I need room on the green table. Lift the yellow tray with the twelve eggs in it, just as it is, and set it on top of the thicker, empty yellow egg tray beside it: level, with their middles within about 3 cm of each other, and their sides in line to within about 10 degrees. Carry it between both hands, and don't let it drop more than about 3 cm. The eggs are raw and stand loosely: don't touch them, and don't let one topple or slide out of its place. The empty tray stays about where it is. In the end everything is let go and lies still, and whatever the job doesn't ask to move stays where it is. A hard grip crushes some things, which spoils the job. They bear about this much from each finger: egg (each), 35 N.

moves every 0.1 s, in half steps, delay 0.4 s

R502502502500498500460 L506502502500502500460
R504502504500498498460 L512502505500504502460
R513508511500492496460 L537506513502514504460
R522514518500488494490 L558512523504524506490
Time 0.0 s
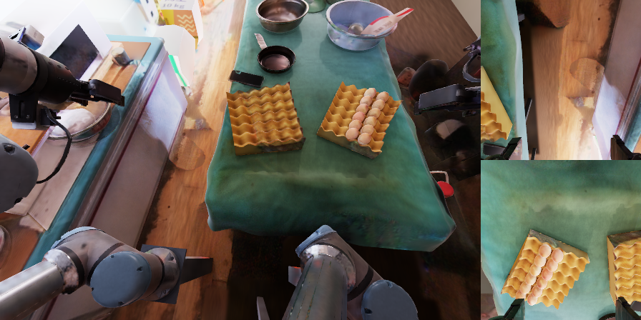C565 R599583312503588548400498510088 L418586329504589546400501508087

R534526527499480490460 L595520536505538508460
R543534537499476488460 L624526546507548511460
R554542544499470486460 L655534558509556513460
R560548549499468484460 L678538564509562515460
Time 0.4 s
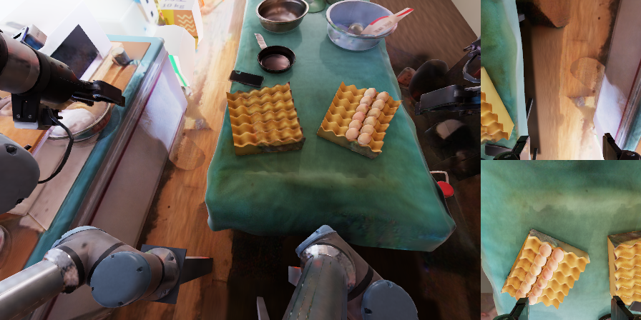C565 R599583313503588548400499508066 L420587330505588546401500511059

R565554553499466484460 L692542569509566515463
R567558555499464484467 L701546572509568515477
R569562555499464484481 L703550572509568515490
R567564555499464484491 L704552572509568515493
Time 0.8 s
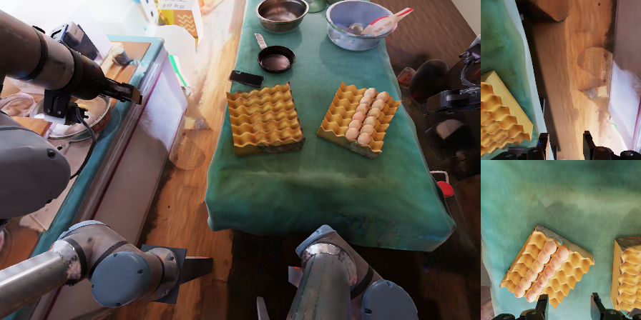C565 R605587317503588548400505497034 L435590336510587547405495531023

R567566555499464482495 L706552571511568515500
R565566555497464482500 L707552573511570515500
R565568553497464482500 L707554573511570515500
R563570553497464482500 L707558573511570515500
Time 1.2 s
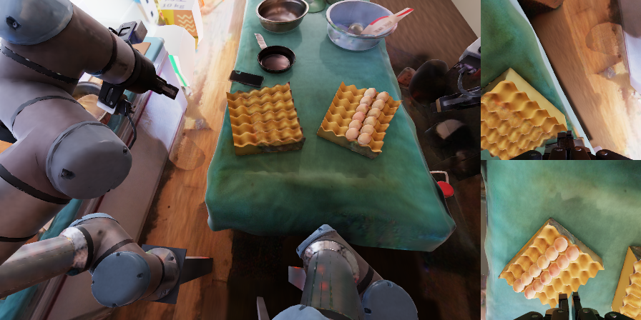C565 R612593323502588548402510484004 L456595344517587547416488553001

R562574551499464482500 L704560572511570515500
R560574549499464484500 L704562572511568515500
R560576549499464484500 L703566572509568515500
R558578547499464484500 L703568572509568515500
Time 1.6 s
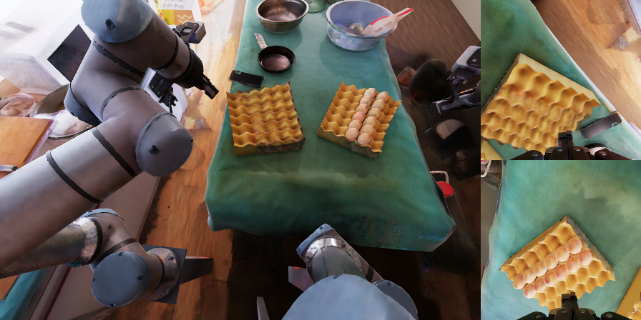C565 R621602330501588547407518468001 L484602354525586544439479576000

R556580548499464482500 L701572572509568515500
R556582546499464482500 L700574570509570515500
R554584544499464482500 L698578570511570515500
R552584544499464482500 L698582570511570515500
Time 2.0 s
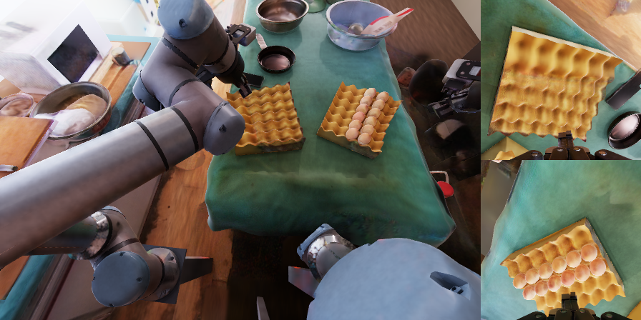C565 R628611336500588547414524454001 L508610363532586539464473589000

R552586542497464482500 L696586570511570515500
R550588542497464484500 L694588568511568515500
R547588540497464484500 L692592569509568515500
R547588538499464484500 L690596567509566515500
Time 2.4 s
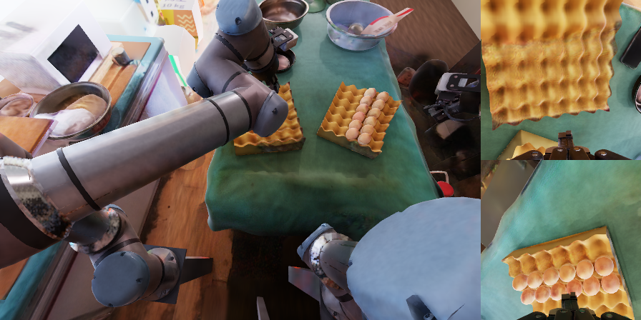C565 R635621342500589546424530442001 L532619371537587533493467594000

R545584536499468484500 L682596563509560513500
R543582535499472486500 L673596560507554511500
R536572529499478490500 L649588552505540508500
R530564526499484492500 L628578544504530506500
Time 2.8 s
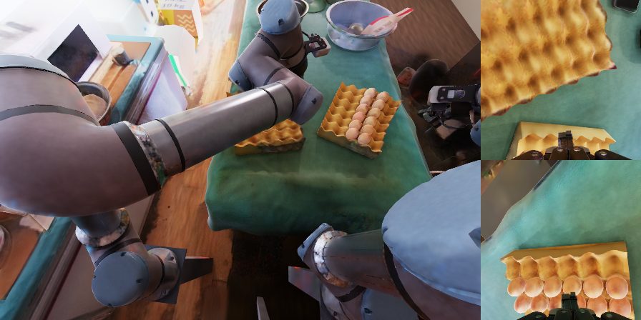C565 R641631347499589545436534431001 L555629380539588526522464591000

R522548520500490494500 L593560533502518504500
R515534515500494496500 L566544523502512502500
R511520509 L541526513500506502500
R506512505 L525516506
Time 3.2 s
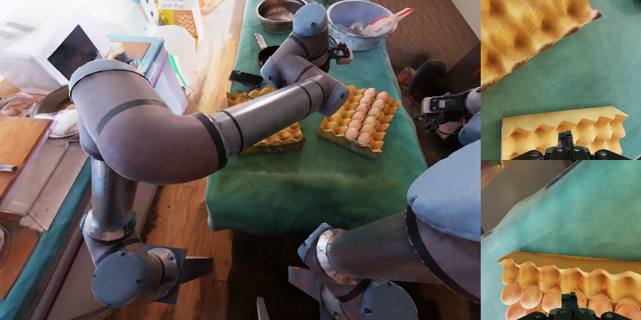C565 R645641351498590544446537424001 L575640387540589520542463583000

R504506504 L514508503
R502502502 L508504501
L504502500
hold
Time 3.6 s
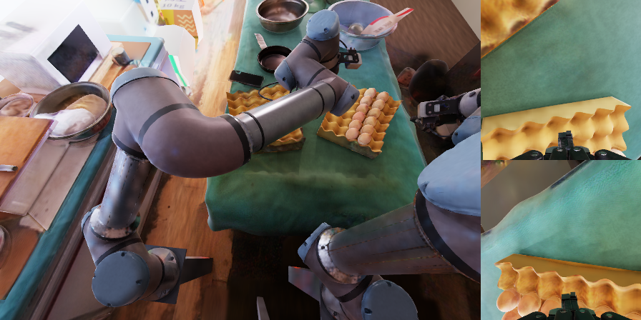C565 R647645352499590544448537423001 L582645390540590519546463581000

hold
hold
hold
hold
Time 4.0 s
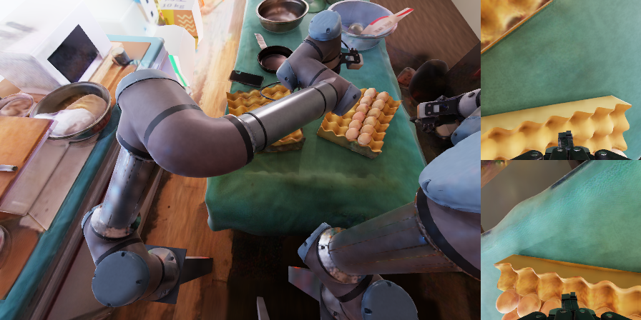C565 R647645352499590544448537423001 L583645390540590518546463581000

R502510502 L502508504
R502518506 L502518506
R509546515 L507546517
R514574525 L512572527
R521602532 L517598537
R523622538 L520618545
R526632542 L524628546
R526638544 L524634548
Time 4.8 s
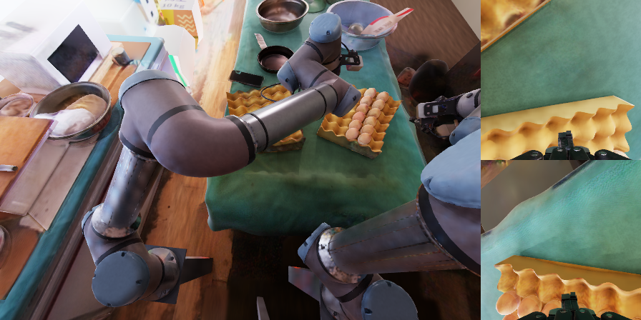C565 R648648354499590544449538423001 L584649390540590518547463581000

R520624543 L526620542
R515606539 L525606536
R503576532 L526574522
R494550527 L525548510
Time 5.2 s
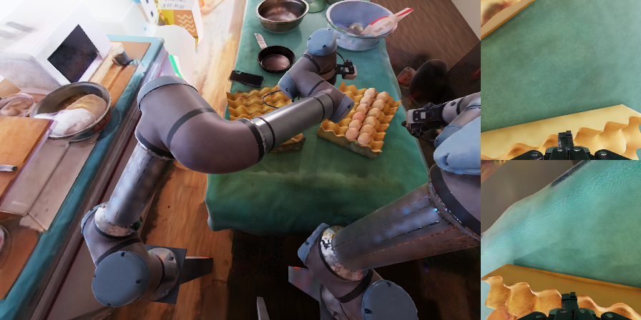C565 R651660358499590544449538423001 L587661395540590518547463581000

R486530521 L524528500
R482516520 L524514494
R481508516 L523506492
R483504513 L519502492
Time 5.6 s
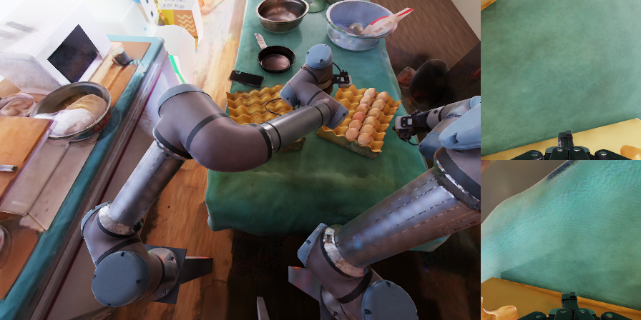C565 R653674363499590544449537423001 L590675399540590518547463581000

R487500509 L513500493
R491500507 L510500495
R492490505 L508490495
R492480505 L507480493
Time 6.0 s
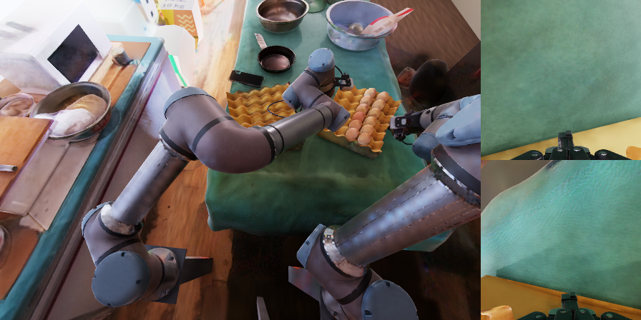C565 R651676365499590544449537423001 L593676398540590518546463581000

R492468503 L507466493
R492454503 L507454493
R494456502 L510450495
R494460502 L510452495
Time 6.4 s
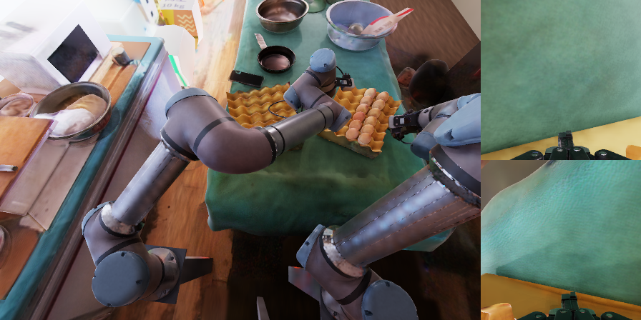C565 R650676366499590544448537423001 L593677398539590518546463581000

R494472502 L510464495
R494482504 L510472495
R494488504 L510478495
R494492504 L509482493
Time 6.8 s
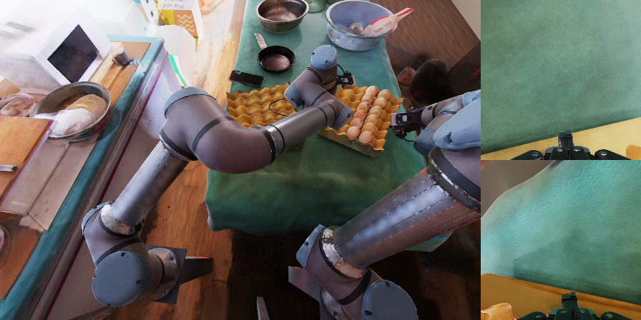C565 R650672365499590544448537423001 L593673398539590518546464581000

R494494502 L507486493
R492494503 L507486493
R492496503 L507488493
R492496503 L507490493
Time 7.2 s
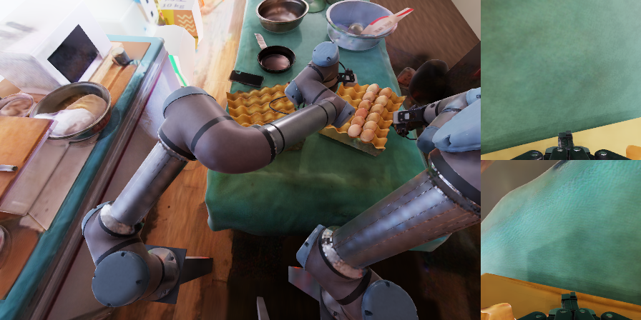C565 R650670366499590544448537423001 L593671398539590518546464581000

R492496503 L507490493
R492496503 L510490495
R492492503 L509484493
R492488505 L509480493
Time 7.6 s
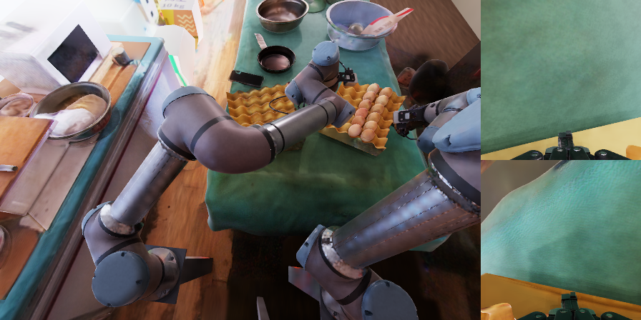C565 R650670366499590544448537423001 L593671398539590518546464581000

R490470505 L511462493
R490454505 L511444493
R486430505 L505420494
R482412505502496502500 L501404492502498496500
R463402509502492502500 L477392488502494496500
R445396513502488502500 L457386483502492496500
R413406521502482502500 L418398477500486498500
R386416525502478502500 L385412473500480498500
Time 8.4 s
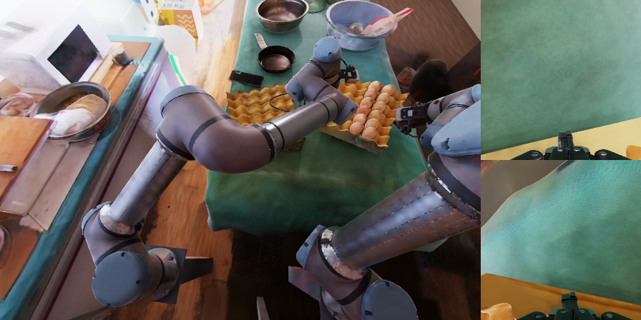C565 R650665366499590544448537423001 L593667398539590518546464581000

R356438532502472502500 L351434466500474498500
R332458536500468502500 L326452462500470498500
R315474539500464502500 L308468457500468498500
R300486538500462502500 L296478454500466498500
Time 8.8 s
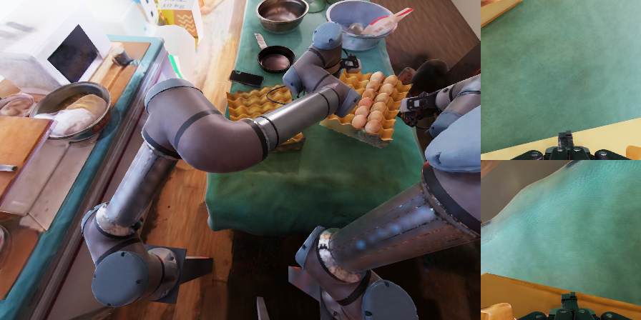C565 R644653367497590544452537421001 L585654397538590521542463583000

R292492539500460502500 L291484453502464498500
R288496539500460504500 L289488453502464496500
R285496540500460504500 L289490453502464496500
R283498540500460504500 L289490453502464496500
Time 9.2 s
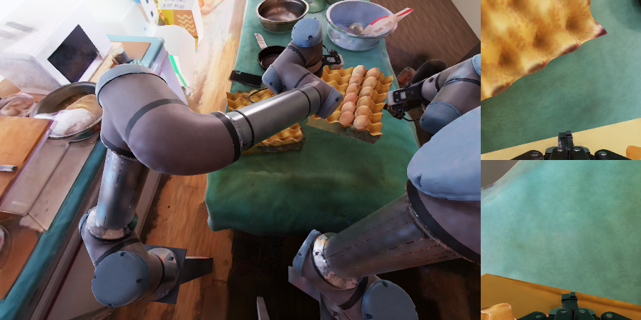C565 R628648371493590543461537416001 L567649394535590525533464587000

R281498540502460504500 L291490453502462496500
R279498542502460502500 L293490453502462498500
R281500540500460502500 L299490452502464498500
R285498540500462502500 L304490454502464498500
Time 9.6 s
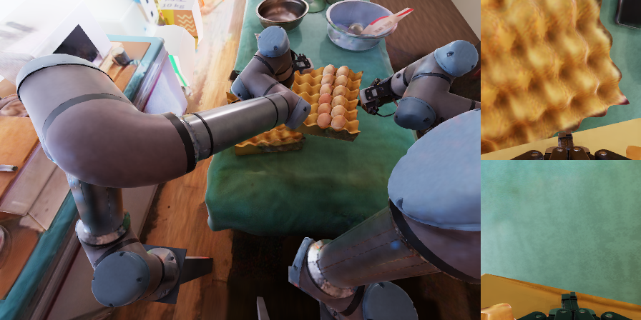C565 R602648376485590541476537410001 L537649388530590531517463591000

R298500535500464502500 L322492458502468496500
R314502531500468504500 L340494461502470496500
R343506525500472504500 L371498468502476496500
R371510519500478504500 L398502474502480498500
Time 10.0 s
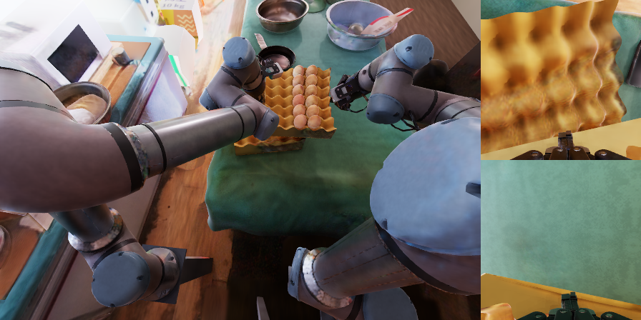C565 R577647381479590538491537408001 L511649383525590535502463593000

R405516512500484504500 L430508484502486498500
R432520508500488502500 L457512489502492498500
R454524504500492502500 L479516494
R468526501 L492518497
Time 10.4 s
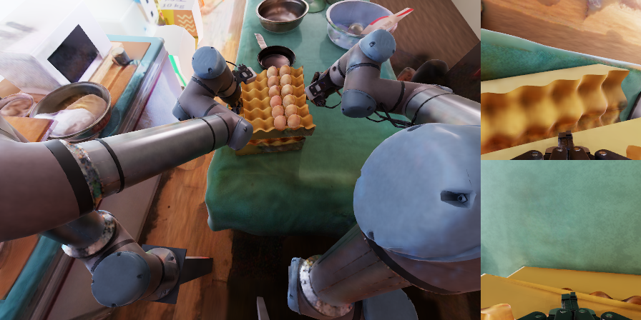C565 R557648385474590536503538407001 L492649379521590538491463592000

R478526500 L500518498
R482528497 L504520500
R484526495 L506518500
R486522495 L508514499
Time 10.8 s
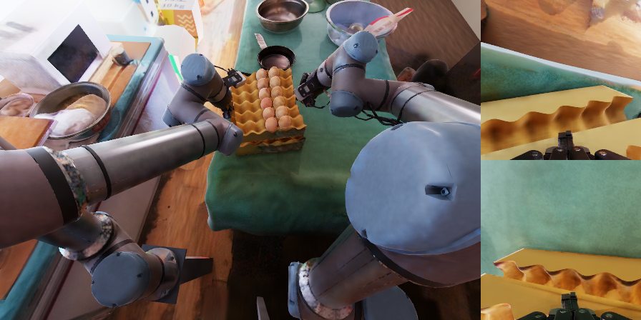C565 R551650386473590535506538408001 L486651377519590539487463592000

R486516495 L508510499
R486512495 L508506499
R486508495 L508502499
R486506495 L508498499
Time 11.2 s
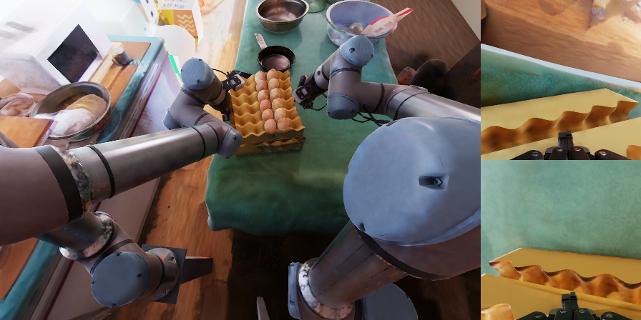C565 R551653387473590535507538408001 L485654377519590539487463592000

R486504495 L508496499
R486504495 L508496499
R486504495 L508496499
R486504495 L508496499
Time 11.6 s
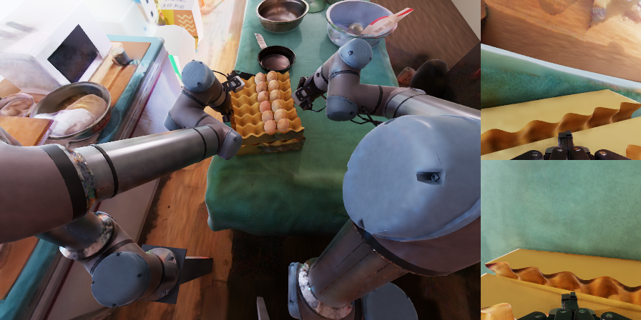C565 R551654387473590535507538408001 L485655377519590539487463592000

R486504495 L508496499
R486504495 L508496499
R488504495 L506496500
R490504495 L504496500
R496504496 L498496498
R504504498 L492496497
R514502499 L480496496
R526502500 L469494492
R538484495 L461480487
R546468492 L456466479
R545436480498500500540 L459436469500498500540
R542408471500500500540 L465412459500498500540
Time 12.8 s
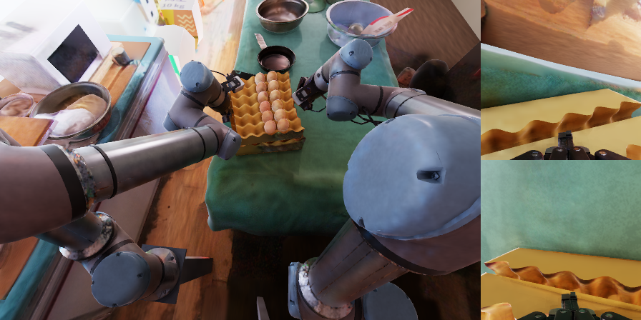C565 R551654386472590534507538408001 L485655377520590539487463592000

R535386459500500500540 L474388452500498500540
R528372452500500500540 L481374445500498500540
R522364446500500502540 L491364443500500500540
R516360445500500502540 L497358444500500500540
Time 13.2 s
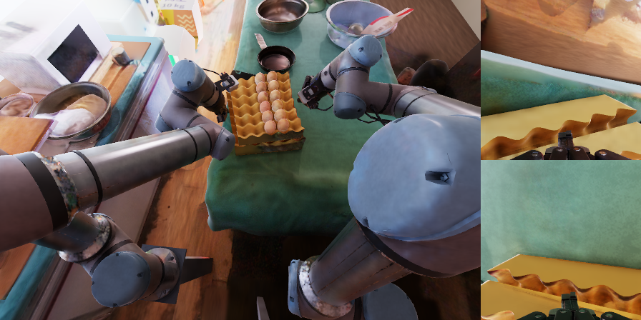C565 R556650385472590534507537407001 L480650374520590539487462592000

R512366447500500502540 L502366446500500500540
R508376449500502500540 L502374450500500500540
R507402459500502500540 L503400462500500500537
R504426470500500500533 L502424470500500500523
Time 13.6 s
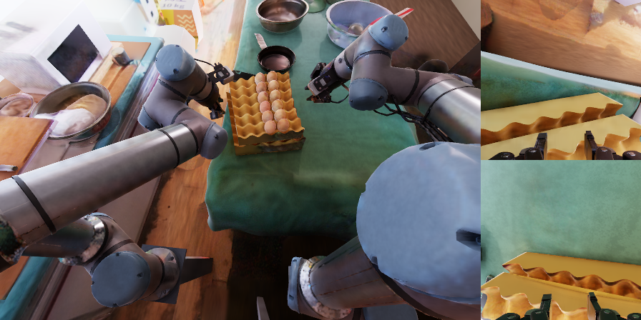C565 R559637380472590534507537407039 L478637369520590539487463592040

R502452480500500500519 L501452482502500500510
R503472488500500500508 L499470490502500498507
R501484492500500500505 L500484494
R502492496 L498490498
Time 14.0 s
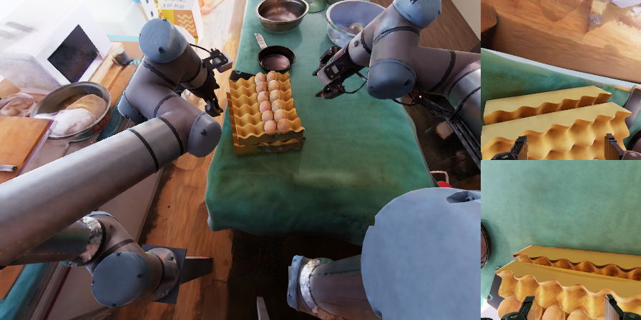C565 R561621374471590534507537407080 L479621362520590539487463592080

R500494498 L498494498
R500496498 L498496498
hold
hold
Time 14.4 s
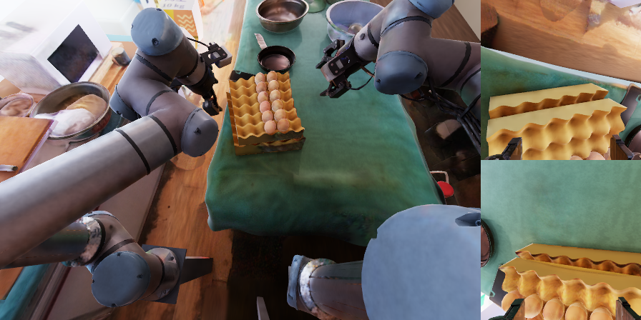C565 R561618373471590534507537407088 L479618361520590539487463592087

hold
hold
hold
hold
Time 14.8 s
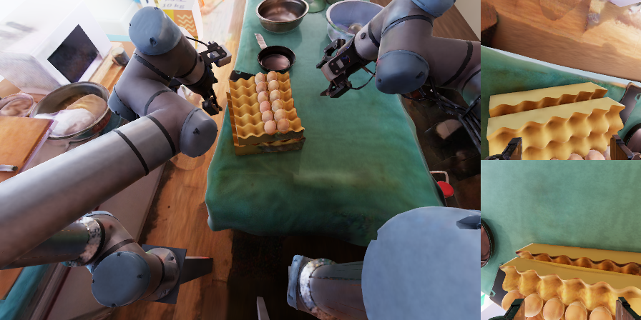C565 R561618373471590534507537407088 L479618361521589540487462592087

hold
hold
hold
hold
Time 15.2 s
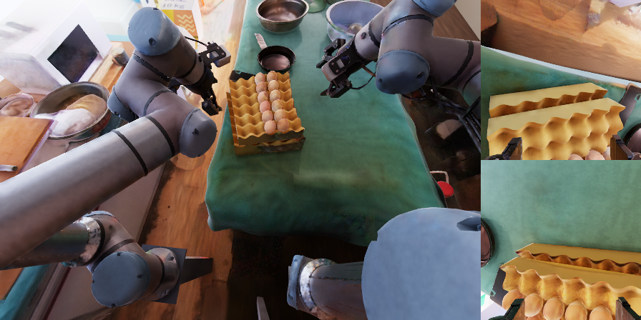C565 R561617373471590534507537407088 L479618361521589540487462592087

hold
hold
hold
hold
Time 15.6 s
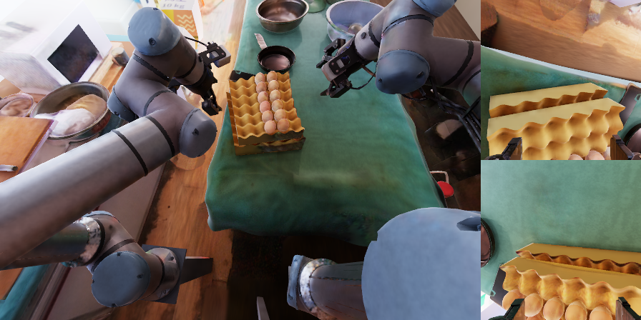C565 R561617373471590534507537407088 L479618361521589540487462592087

hold
hold
hold
hold
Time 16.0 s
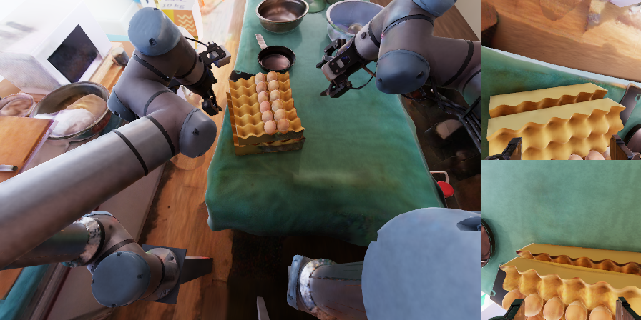C565 R561617373471590534507537407088 L479618361521589540487462592087

done
